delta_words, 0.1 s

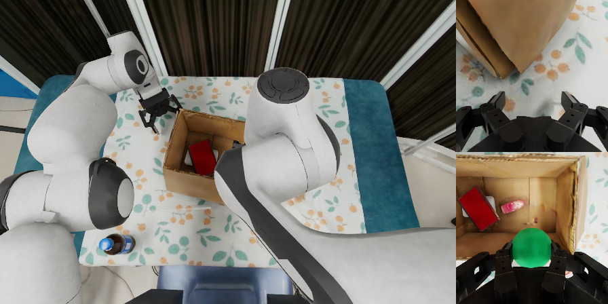R 74 601 203, 1 100 0, 98 -1 -19, 48. L -224 805 413, 27 85 -45, -85 0 -52, 85. Camera 839, -1 93 36, 100 1 0

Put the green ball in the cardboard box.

R left 1 down 28 tipaway 0 close 40 L right 0
